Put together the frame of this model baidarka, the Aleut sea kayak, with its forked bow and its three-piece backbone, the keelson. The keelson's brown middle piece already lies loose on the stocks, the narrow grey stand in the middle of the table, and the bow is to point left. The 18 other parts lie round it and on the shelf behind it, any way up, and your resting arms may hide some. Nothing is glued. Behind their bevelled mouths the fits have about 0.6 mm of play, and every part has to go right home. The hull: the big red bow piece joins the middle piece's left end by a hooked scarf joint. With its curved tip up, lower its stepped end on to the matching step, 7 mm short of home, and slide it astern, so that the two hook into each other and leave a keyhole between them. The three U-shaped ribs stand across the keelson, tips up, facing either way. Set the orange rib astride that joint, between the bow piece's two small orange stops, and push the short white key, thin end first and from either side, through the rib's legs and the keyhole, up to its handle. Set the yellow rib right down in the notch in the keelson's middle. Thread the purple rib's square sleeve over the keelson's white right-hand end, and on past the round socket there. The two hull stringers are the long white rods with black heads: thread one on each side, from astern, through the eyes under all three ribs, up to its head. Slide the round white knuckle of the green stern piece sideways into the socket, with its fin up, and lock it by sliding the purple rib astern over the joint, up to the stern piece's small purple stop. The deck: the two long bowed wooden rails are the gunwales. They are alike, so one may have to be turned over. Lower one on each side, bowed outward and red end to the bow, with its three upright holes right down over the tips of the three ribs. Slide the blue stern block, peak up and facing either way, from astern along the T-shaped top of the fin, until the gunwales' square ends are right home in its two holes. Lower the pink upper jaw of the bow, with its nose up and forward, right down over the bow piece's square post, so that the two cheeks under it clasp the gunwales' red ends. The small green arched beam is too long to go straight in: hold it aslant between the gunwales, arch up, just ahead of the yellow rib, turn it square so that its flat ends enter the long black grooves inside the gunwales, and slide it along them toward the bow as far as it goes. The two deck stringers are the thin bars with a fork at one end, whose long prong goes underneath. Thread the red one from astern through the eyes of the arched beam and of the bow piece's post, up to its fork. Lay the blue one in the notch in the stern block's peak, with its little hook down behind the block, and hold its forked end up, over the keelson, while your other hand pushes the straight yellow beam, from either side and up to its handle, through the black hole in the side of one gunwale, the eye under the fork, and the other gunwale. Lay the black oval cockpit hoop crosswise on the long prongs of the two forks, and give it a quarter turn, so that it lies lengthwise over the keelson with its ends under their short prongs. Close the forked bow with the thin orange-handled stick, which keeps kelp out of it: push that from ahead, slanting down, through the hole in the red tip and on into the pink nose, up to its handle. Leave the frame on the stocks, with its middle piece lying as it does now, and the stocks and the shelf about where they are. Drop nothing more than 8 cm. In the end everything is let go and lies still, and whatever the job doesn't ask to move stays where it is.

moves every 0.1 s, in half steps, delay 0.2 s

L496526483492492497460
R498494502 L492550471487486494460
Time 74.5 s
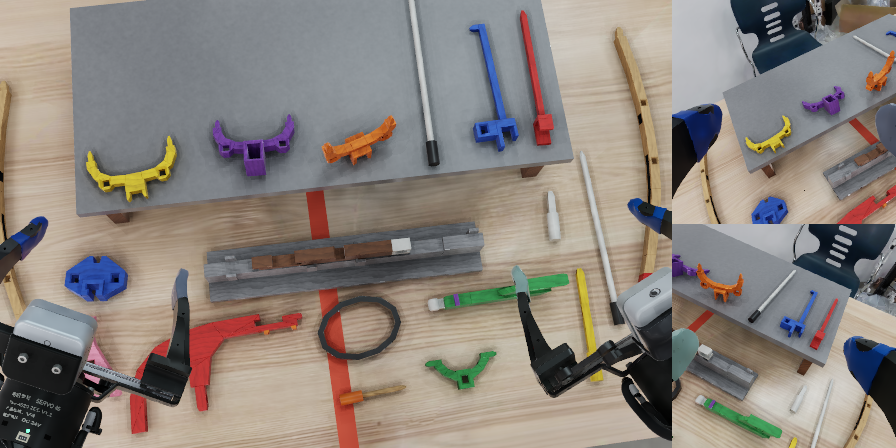C575 R547651288454527585583480551099e580618193 L460640284527518595593522470100e453629182

R498494502 L491558464485484494460
R498496502 L491558464484484496462
L491560462485482494474
R498496502 L493558465485482494490
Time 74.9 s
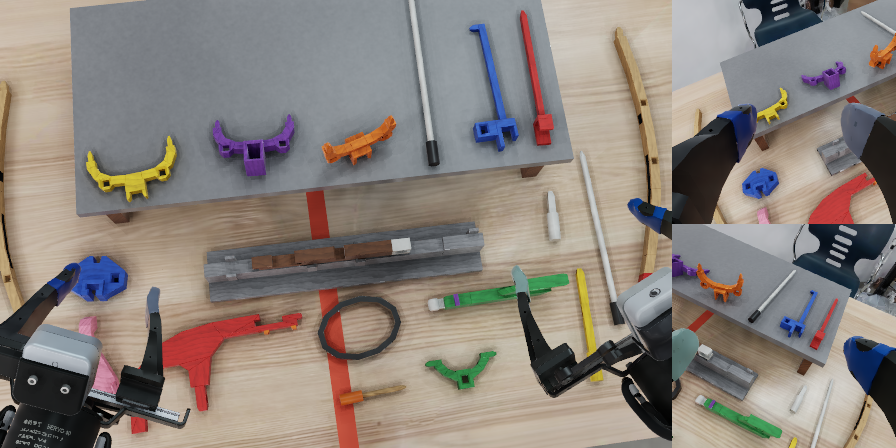C575 R547651288454527585583480551099e580618193 L459649279519526595596517476047e456627178

L493558465485482494500
L491560462485482494500
L493558465485484494500
L493558465484484496500
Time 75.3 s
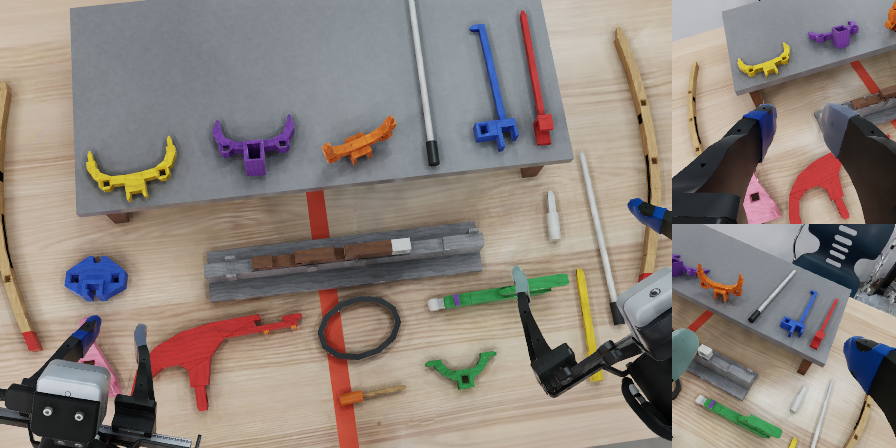C575 R547651288454527585583480551099e580618193 L457660272509535593598511486029e461625174

L491558462484482496500
L493556463485484494500
L493558465485484494500e503496496
L491560462484482496500e498498498
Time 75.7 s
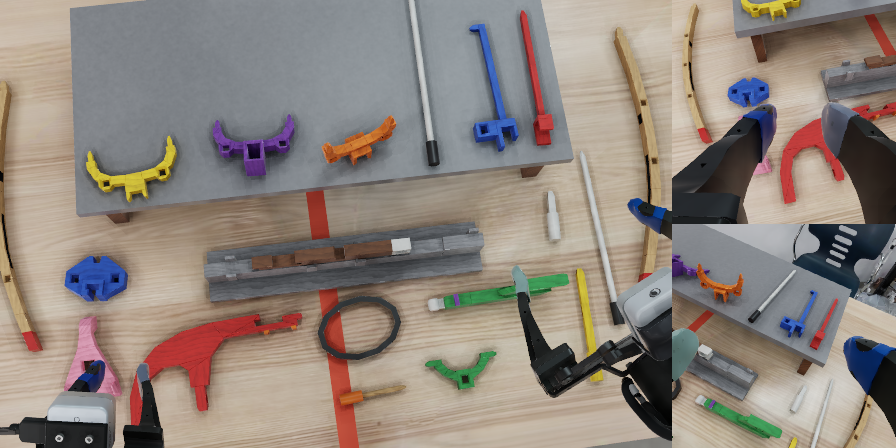C575 R547651288454527585583480551099e580618193 L455672264501545589600506496029e465624172

L495558463484486496500
L492554467487486494500
L492548471489486494500
L495542475488486496500
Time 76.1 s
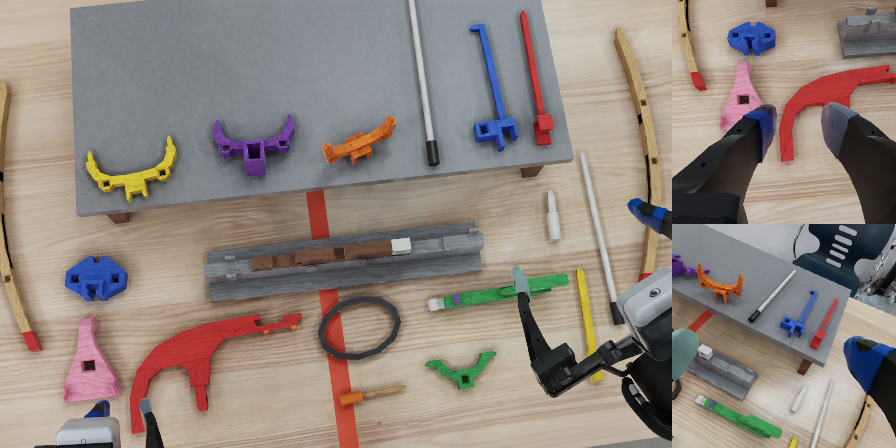C575 R547651288454527585583480551099e580618193 L453683257493555583600503507029e466623172

L494530485492490499500e491504505
L497520494496494499500e483502504
L498518498498496500500
L499516504500496500500
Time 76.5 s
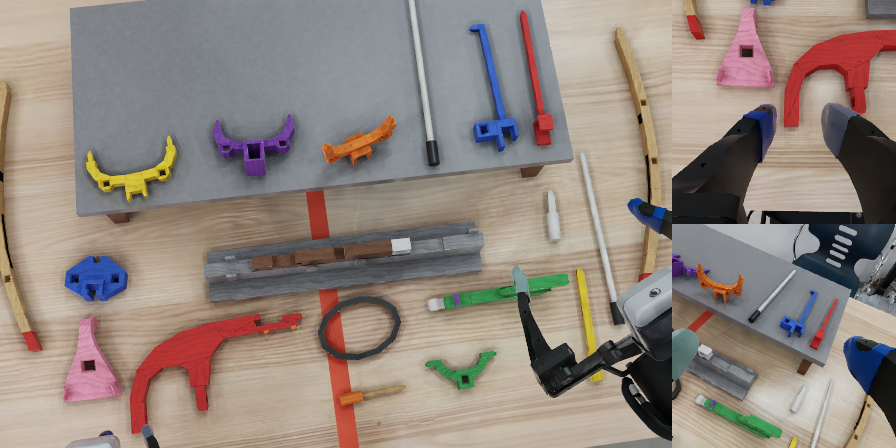C575 R547651288454527585583480551099e580618193 L452691251488562578599500515029e467624172

L497516504498496500500
L499512506
L499512506500496500500e487506508
L499514504e487506508
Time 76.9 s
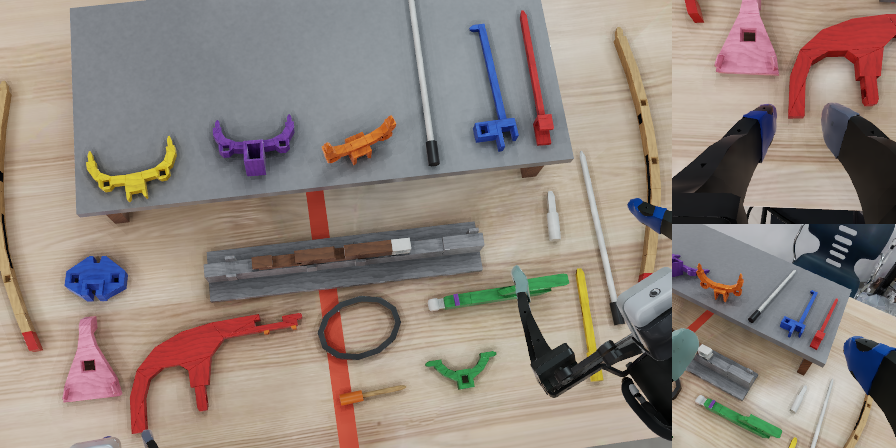C575 R547651288454527585583480551099e580618193 L451695251487563576599501517029e466625173

L499512504498500500500
L499506506
L499500508
L499498506
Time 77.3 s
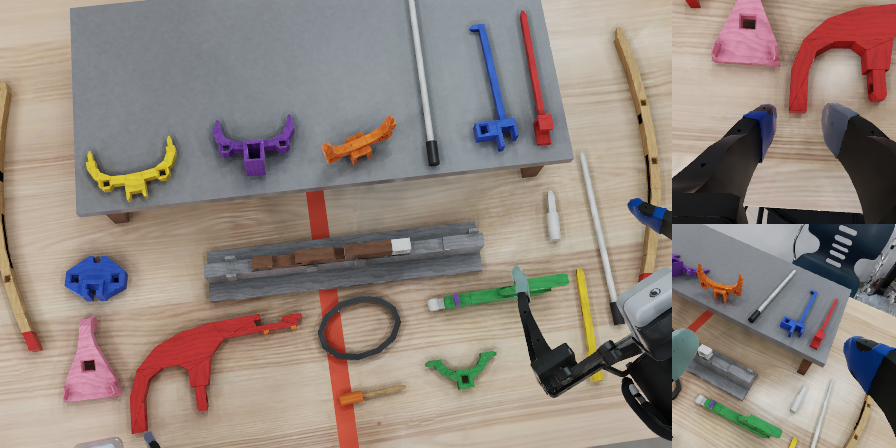C575 R547651288454527585583480551099e580618193 L451698250486564575598500519029e464626174

L499498506
L501498506
L501498506
L501498504
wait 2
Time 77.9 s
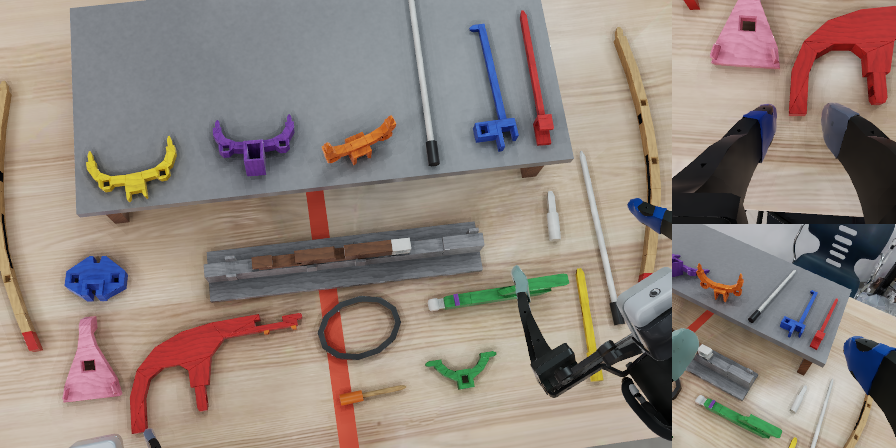C575 R547651288454527585583480551099e580618193 L451698251486564575598500519029e464626175

L501512510
L500522514
L500524516
L503518510502500498500
L503514508
